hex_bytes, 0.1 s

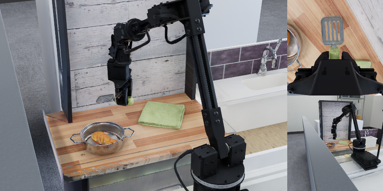R -47 529 940, 1 100 0, 26 0 97, 22. Camera 592, 0 49 87, 100 0 0

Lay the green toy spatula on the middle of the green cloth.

75E82E7FE800800800FFF
